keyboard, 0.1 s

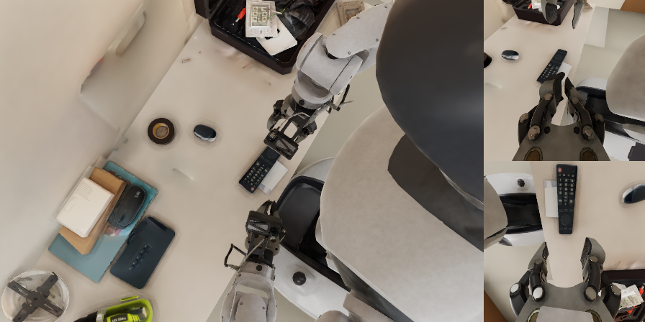R 105 847 213, -22 93 -31, -81 0 58, 65. L 69 855 37, 22 38 90, 97 0 -24, 0. Camera 954, 0 99 17, 100 0 0

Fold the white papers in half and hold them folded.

R> d1 r2
